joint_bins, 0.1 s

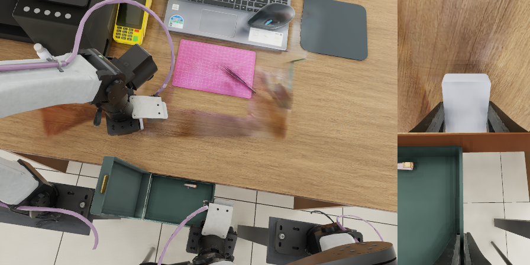R joints 109 113 46 -36 33 114, 12 -67 -13, 58 0 -82, -1 -100 -1, 3. L joints -33 92 46 -42 2 38, 206 168 39, 0 -4 -100, -94 -33 2, 34. Camera 3 11 705, 30 -2 -95, 15 -99 7

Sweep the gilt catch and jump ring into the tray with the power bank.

128 128 128 128 128 128 0 140 124 124 127 128 134 65
